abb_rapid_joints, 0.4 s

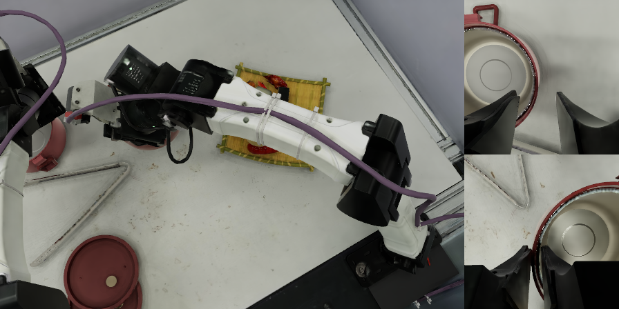R joints 36 128 120 -46 -18 -21, 424 47 142, 28 59 -76, 90 -44 -1, 9. L joints -14 137 125 -40 -11 -15, 580 192 105, 65 6 -76, 9 -100 0, 39. Camera 158 2 775, 23 -14 -96, -48 -88 1
T_ROB_R: MoveAbsJ [35.6,127.5,119.6,-46.0,-18.0,-21.3], vmax, fine, tool0;
T_ROB_R: g_MoveTo 9.4;
T_ROB_L: MoveAbsJ [-13.5,136.7,125.3,-39.7,-11.3,-14.9], vmax, fine, tool0;
T_ROB_L: g_MoveTo 39.3;

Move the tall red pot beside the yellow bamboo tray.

T_ROB_R: MoveAbsJ [38.2,110.0,105.7,-52.5,-23.2,-29.4], vmax, fine, tool0;
T_ROB_R: g_MoveTo 0.0;
T_ROB_L: g_MoveTo 40.4;
